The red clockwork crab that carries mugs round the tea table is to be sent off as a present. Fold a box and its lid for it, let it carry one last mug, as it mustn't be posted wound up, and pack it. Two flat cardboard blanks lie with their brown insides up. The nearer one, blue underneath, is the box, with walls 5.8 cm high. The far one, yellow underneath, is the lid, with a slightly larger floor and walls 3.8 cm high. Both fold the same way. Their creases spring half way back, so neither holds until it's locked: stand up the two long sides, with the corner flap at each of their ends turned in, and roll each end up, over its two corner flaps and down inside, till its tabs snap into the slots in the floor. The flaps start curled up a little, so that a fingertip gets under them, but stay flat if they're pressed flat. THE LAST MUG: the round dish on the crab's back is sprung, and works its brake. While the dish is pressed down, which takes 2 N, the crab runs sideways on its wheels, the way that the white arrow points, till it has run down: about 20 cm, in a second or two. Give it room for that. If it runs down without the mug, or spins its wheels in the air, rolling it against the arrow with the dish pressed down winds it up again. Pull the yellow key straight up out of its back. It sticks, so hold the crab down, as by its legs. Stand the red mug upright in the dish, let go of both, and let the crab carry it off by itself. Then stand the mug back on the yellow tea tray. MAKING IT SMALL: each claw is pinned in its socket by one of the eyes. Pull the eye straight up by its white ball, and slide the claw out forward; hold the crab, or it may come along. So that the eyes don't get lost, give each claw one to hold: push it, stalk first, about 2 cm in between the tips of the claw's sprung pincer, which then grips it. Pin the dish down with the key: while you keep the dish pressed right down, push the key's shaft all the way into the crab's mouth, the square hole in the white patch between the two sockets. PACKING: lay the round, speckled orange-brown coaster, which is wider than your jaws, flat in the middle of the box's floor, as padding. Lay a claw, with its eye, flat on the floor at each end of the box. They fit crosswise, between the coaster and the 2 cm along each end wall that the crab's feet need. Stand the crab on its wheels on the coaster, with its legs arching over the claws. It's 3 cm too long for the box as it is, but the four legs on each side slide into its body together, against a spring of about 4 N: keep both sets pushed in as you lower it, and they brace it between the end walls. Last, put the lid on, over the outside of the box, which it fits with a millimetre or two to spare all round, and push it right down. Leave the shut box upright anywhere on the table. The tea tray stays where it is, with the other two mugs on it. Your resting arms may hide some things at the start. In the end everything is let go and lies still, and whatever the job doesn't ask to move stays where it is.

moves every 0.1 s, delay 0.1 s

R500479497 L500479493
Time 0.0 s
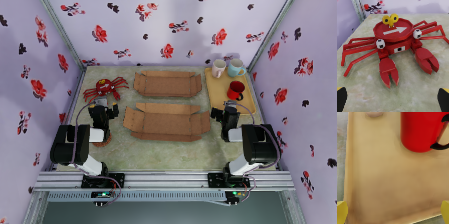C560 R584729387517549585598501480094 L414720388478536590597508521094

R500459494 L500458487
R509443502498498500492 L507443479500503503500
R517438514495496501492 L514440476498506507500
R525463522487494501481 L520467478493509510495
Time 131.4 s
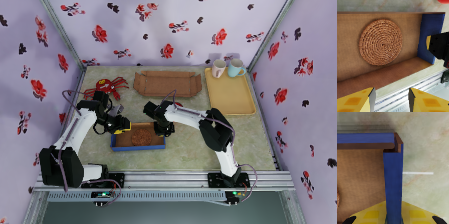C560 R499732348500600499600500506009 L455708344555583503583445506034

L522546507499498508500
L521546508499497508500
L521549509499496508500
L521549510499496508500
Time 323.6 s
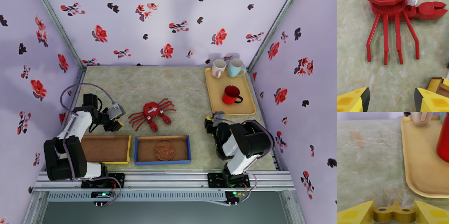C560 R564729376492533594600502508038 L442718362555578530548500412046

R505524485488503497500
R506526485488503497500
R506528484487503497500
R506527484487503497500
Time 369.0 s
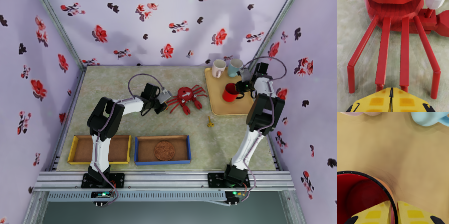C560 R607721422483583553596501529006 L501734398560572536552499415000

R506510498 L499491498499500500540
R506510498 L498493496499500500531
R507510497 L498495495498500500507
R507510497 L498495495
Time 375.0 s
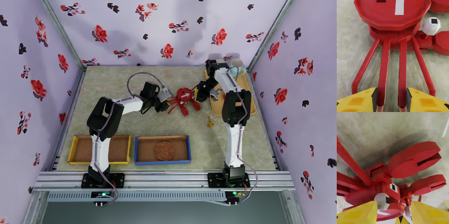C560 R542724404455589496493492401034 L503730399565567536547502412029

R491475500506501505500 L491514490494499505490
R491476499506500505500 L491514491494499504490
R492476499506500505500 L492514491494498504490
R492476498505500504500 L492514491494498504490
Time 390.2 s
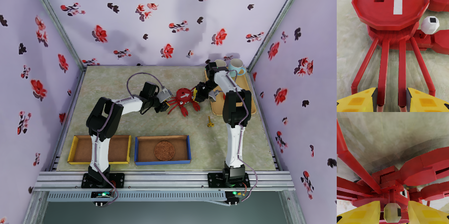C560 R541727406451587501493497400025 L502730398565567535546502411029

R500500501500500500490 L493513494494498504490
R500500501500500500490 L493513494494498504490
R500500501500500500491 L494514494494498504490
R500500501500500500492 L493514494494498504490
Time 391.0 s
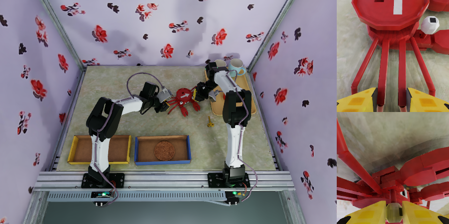C560 R541727406451587501493497400016 L502730398565567535546502411029

L493514494494498504490
L494513494494498504490
L493513494494498504490
L493513494494498504490
L493513494494498504490
L493513494494498504490
L494513494495498504490
L493513494494498504490
L493514494494498504490
L494513494494498504490
L493513494494498504490
R500488500 L493513494494498504490
R501474500 L493514494494498504490
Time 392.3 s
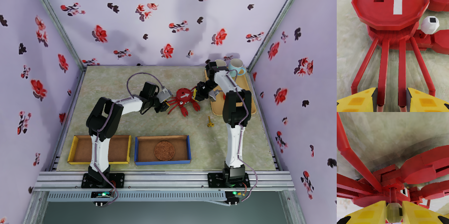C560 R541726406451587501493498400016 L502730398565567535546502411029

R502462499 L493514494494498504490
R503458498499500499500 L493513494494498504490
R504470491502495496500 L493514494494498504490
R507484482503490492500 L494513494495498504490
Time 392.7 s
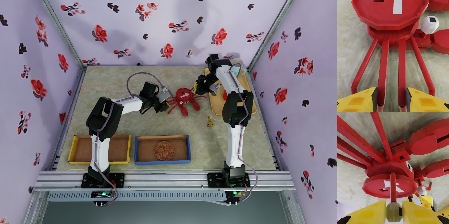C560 R540714409451587506493503400016 L502730398565567535546502411029

R508500476505485489500 L493513494494498504490
R509500477510482488500 L493513494494498504490
R507497479514479489500 L493513495495498504490
R505495487519478489500 L493513494495498504490
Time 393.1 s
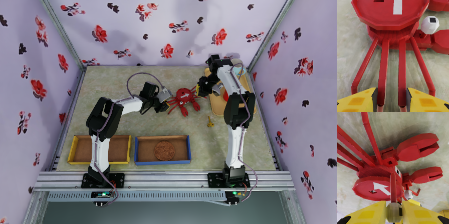C560 R544714403459591503503504400016 L502730398565567535546502411029

R504497492521477490500 L494514494494498504490
R504498495522477489500 L493514494494498504490
R504499496522477489500 L493513494495498504490
R504499498522477489500 L493513494495498504490
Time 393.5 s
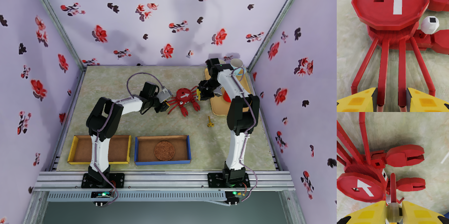C560 R545714397466594507523516404016 L502730398565567535546502411029

R505498498523477489500 L493514494494498504490
R505498499523477489500 L493514494494498504490
R505498499523477489500 L493513494494498504490
R504497500523477489500 L493513494494498504490
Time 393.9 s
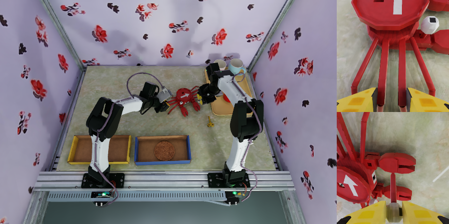C560 R547716392473595516545527415016 L502730398565567535546502411029

R504497500524476489500 L493514495495498504490
R504497500524476489500 L493514494494498504490
R504496500524477488500 L493513495494498504490
R503495502524477488500 L494513495495498504490
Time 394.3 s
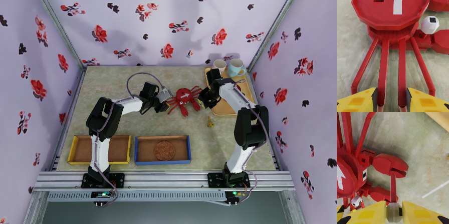C560 R549717388478594526564534431016 L502730398565567535546502411029

R503495502524477488500 L493513495495498504490
R503495502524477489500 L493514494494498504490
R503495502524477489500 L493513494494498504490
R503494503525477488500 L494513495495498504490
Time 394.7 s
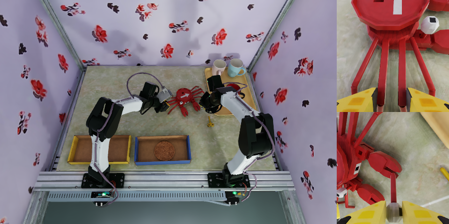C560 R551718384480591535579536450016 L502730398565567535546502411029

R502494503525477488500 L494513495495498504490
R502493503525477488500 L494513495494498504490
R502493503525477489500 L493514494494498504490
R501492503525477489500 L493513495495498504490
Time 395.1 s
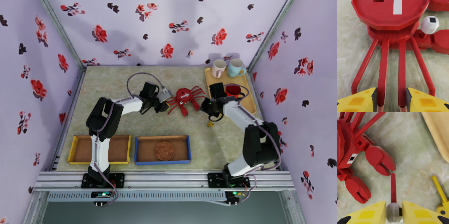C560 R553720381481588544589535469016 L502730398565567535546502411029

R502492503526477488500 L494513495495498504490
R502491504526477489500 L494513494494498504490
R503490504526477489500 L493513495494498504490
R501489504526477489500 L493513495495498504490
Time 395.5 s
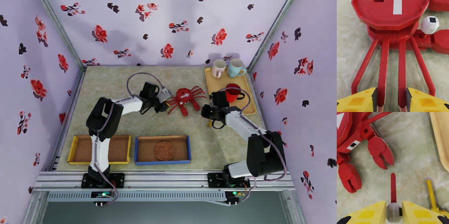C560 R554721377479583552596529494016 L502730398565567535546502411029

R502489503526478489500 L494513495495498504490
R501489502526477490500 L493513495494498504490
R500489501526476491500 L493513495494498504490
R500488501526476491500 L494513495494498504490
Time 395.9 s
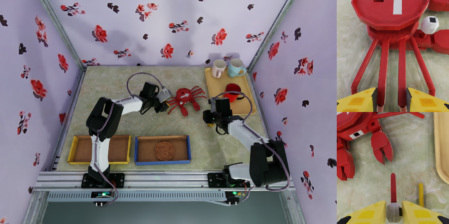C560 R556723375477576560597517515016 L502730398565567535546502411029

R498496502525477492500 L494513494495498504490
R496503503524477492500 L493513495495498504490
R495509505520483495500 L494513495495498504490
R493508508517487497500 L494513495494498504490
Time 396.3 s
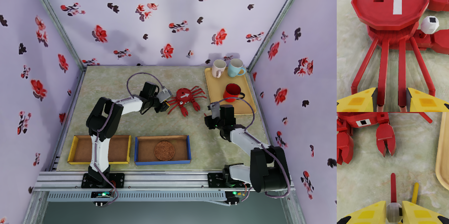C560 R558727372471570565594507534016 L502730398565567535546502411029

R493506511514491499500 L494513495494498504490
R494504511512494500500 L493513495494498504490
R495499510511495501500 L493513495495498504490
R495498510510496501500 L493513495495498504490
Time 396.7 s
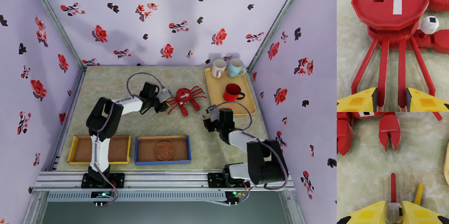C560 R558732372469568567592503540016 L502730398565567535546502411029

R494498510509496501500 L494514495494498504490
R494500509508496501500 L493514495494498504490
R493501509508496501500 L493513495495498504490
R493501509508496501500 L494513495495498504490
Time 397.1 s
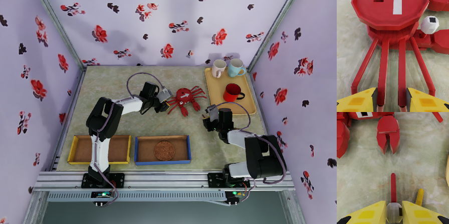C560 R557733374469567568592502540016 L502730398565567535546502411029

R494499508508496501500 L494514495494498504490
R495496506508497501500 L494513495494498504490
R495493505508496501500 L493513495495498504490
R495494503507496501500 L494513495495498504490
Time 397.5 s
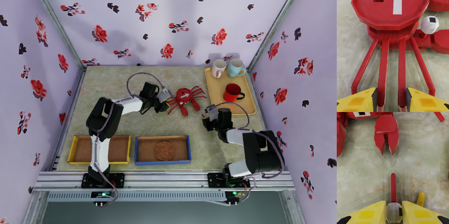C560 R557735376469566569592502540016 L502730398565567535546502411029

R495495502506497501500 L494513495495498504490
R495495502506496501500 L494514495494498504490
R495495502506496501500 L493514495494498504490
R495495502506497501500 L493513495495498504490
R495495502506496501500 L493513495495498504490
R495495502506497501500 L494513495495498504490
R495495502506497501500 L494513495494498504490
R496495502506497501500 L494513495494498504490
R496495502506496501500 L494513495494498504490
R495495502506496501500 L493513495495498504490
R495495502506496501500 L494513495495498504490
R494495502506496501500 L494513495494498504490
R495495502506496501500 L494513495494498504490
R495495502506496501500 L494513495495498504490
R495495502506496501500 L494513495495498504490
R495495502506496501500 L494513495495498504490
R495495502506496501500 L493513495494498504490
R496496502506497501500 L493513495494498504490
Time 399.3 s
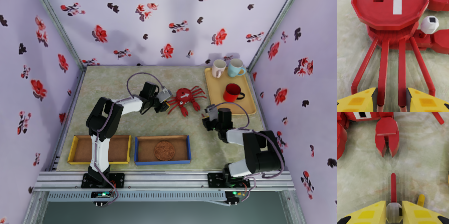C560 R557734376468565569591502541016 L502730398565567535546502411029

R496496502506497500500 L494513495495498504490
R496497501505497500500 L494513495495498504490
R497497502505497500500 L494514495494498504490
R497497502505498500500 L493513495494498504490
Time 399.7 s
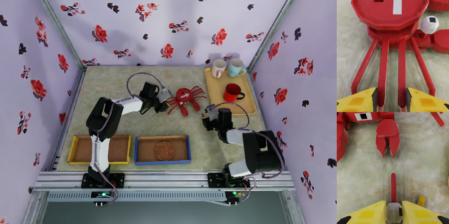C560 R557734376468565569591501541016 L502730398565567535546502411029

R495498504505498500500 L494513495495498504490
R494499506505498500500 L494513495495498504490
R492500508504498500500 L494513495494498504490
R492498510505498501500 L493513495494498504490
R494494511506498501500 L493513495494498504490
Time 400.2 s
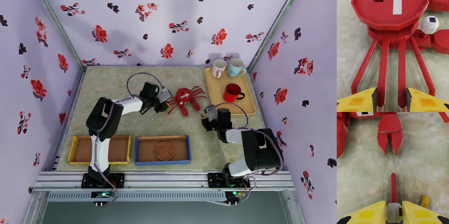C560 R556736376467566568591502542016 L502730398565567535546502411029

R495490512507499501500 L494513495495498504490
R495488511507499501500 L494513495495498504490
R495488511507499501500 L494513495495498504490
R495488511507499501500 L493514495494498504490
R495488511507499501500 L494513495494498504490
R495488511507499501500 L494513495495498504490
R496488511507499501500 L494513495495498504490
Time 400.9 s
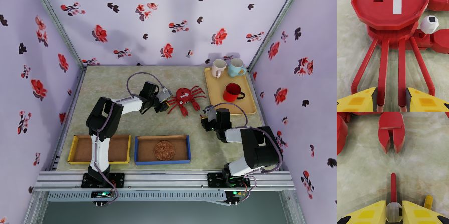C560 R555737376467566568591502542016 L502730398565567535546502411029

R497489510506499501500 L493513495494498504490
R498492508505500500500 L494513495494498504490
R498494506504500500500 L494513495495498504490
R499495505503500500500 L494513495495498504490
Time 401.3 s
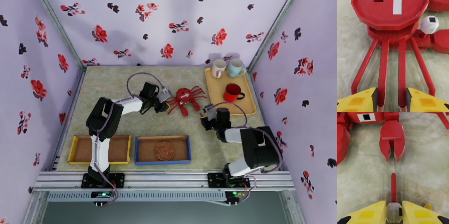C560 R555735378466564569590501543016 L502730398565567535546502411029

R500496504503500500500 L494513495494498504490
R500496504 L494513495494498504490
R500496504 L494513495495498504490
R500496504 L493513495495498504490
R500496504 L494513495495498504490
R500497504 L494513495494498504490
R500496504 L493514495494498504490
R500496504 L494513495495498504490
R500496504 L494513495495498504490
R500496504 L494513495494498504490
R500496504 L494513495494498504490
R500496504 L494513495495498504490
R500496504 L494513495495498504490
R500497503 L493514495494498504490
R500498503 L493514495494498504490
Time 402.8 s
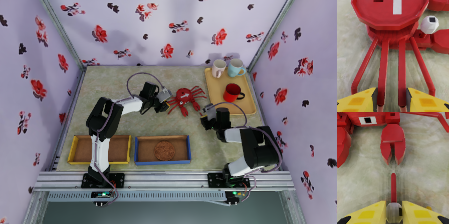C560 R554735379466562571590500543016 L502730398565567535546502411029

R500499502 L494513495495498504490
L494513495495498504490
L494513495494498504490
L493513495494497504490
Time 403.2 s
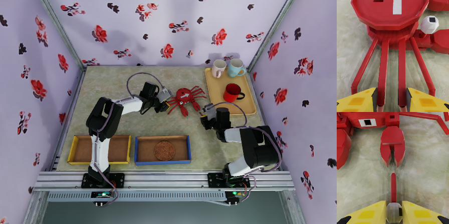C560 R554734379466562571590500543016 L502730398565567535546502411029

L494513495495498504490
L494513495494498504490
L494513495495498504490
L493513495495497504490
L494513495494498504490
L494513495494498504490
L494513495495498503490
L494513495495498504490
L494514495494498504490
L494513495494498504490
L494513495495498504490
L493513495495497504490
R500498501 L493513495494497504490
R500497503 L494513495494498504490
R499497507 L494513495494498503490
R497500508 L494513495494498504490
R498503505 L494513495495498504490
R497505503 L494513495495498504490
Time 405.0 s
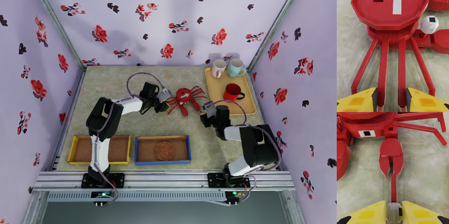C560 R553733382466560572590500543016 L502730398565567535546502411029

R498504503 L494513495495497504490
R498503504 L494513495494498504490
R498503505 L494513495494498504490
R498503506 L494513495494498503490
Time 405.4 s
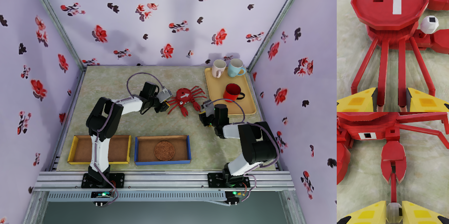C560 R552733384465561572590499544016 L502730398565567535546502411029

R497503506 L494513495495498504490
R498502505 L494513495495498504490
R499500502 L494513495495498504490
L494513495495498504490
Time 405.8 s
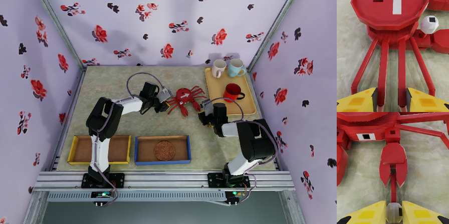C560 R551734385466561571590499544016 L502730398565567535546502411029

L494513495495497504490
L494513495495498504490
L494513495494498504490
L494513495494498503490
L494513495495498504490
L494513495495498504490
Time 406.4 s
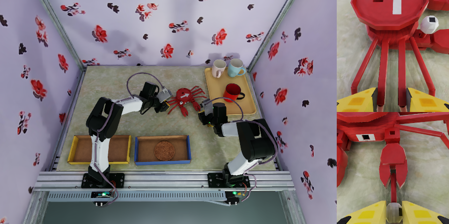C560 R551734386466561571590500544016 L502730398565567535546502411029

L494513495495498504490
L494513495495498504490
L494513495495498504490
L494513495495497504490
R500500501 L494513495495498504490
R500500502 L494513495494498503490
R500500502500500500515 L494513495494498503490
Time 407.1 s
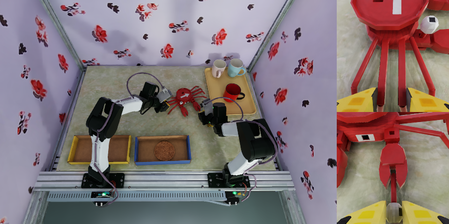C560 R551734386466562571590500543016 L502730398565567535546502411029

R500500502500500500515 L494513495495498504490
R500501501500500500510 L494513495495498504490
R500504498 L494513495495498504490
R501505497 L494513495495497504490
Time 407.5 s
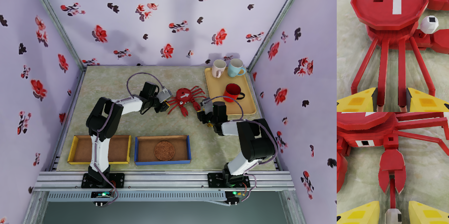C560 R551733387466561572590500543029 L502730398565567535546502411029

R501505497 L494513495495497504490
R502489494 L494513495494498504490
R503472492 L494513495494498503490
R501466495494500497500 L494513495494498503490
R500467499488500494500 L494513495495497504490
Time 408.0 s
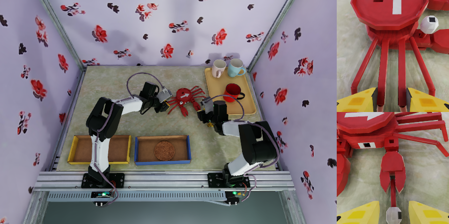C560 R551725387466560572590499543029 L502730398565567535546502411029

R498489501479500491507 L494513495495497504490
R498512495472499488507 L494513495495497504490
R499528491467499486508 L494513495494498503490
R501537489464499484505 L494513494494498503490
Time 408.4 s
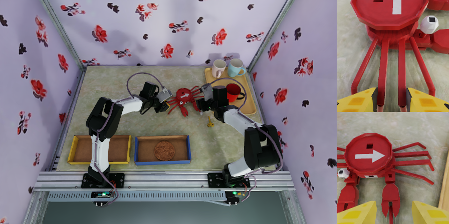C560 R548714394469567567590499543037 L502730398565567535546502411029

R502534489465500484507 L494513495494498503490
R502528489466499484505 L494513495495497504490
R502525489467499484507 L494513495495497504490
R503524488466499484505 L494513495495498504490
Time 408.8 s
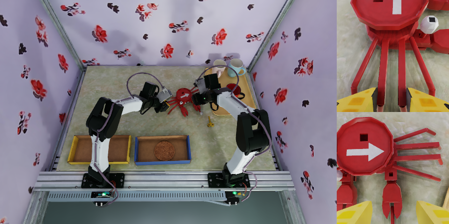C560 R545717400478586546590500543046 L502730398565567535546502411029

R504525485466499484506 L494513495494498503490
R504525483465499484500 L494513495494498503490
R508524477471499487500 L494513495495498504490
R510527472476499490500 L494513495495497504490
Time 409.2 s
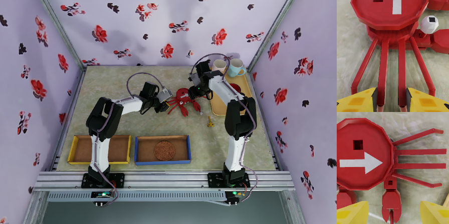C560 R543718405487595529590499544051 L502730398565567535546502411029

R512528468480500492500 L494514495495497504490
R510527475484500494500 L494513495494498503490
R507526482487500495500 L494513495494498503490
R506525485488500495500 L494513495494498503490
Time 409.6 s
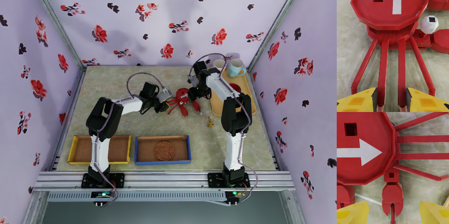C560 R544722402491598519590500544051 L502730398565567535546502411029

R505523486489500495500 L494513495495497504490
R505522486489500496500 L494513495495497504490
R505519485490500496500 L494513495495497504490
R506517485490500496500 L494513495494498503490
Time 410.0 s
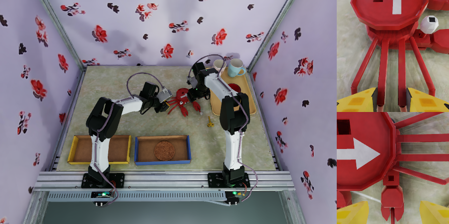C560 R544725402493598516590499544051 L502730398565567535546502411029

R506515485491500497500 L494513494494498503490
R505515484491500497500 L494513495494498503490
R506515484491499497500 L494513495495497504490
R506515484491500497500 L494513495495497504490
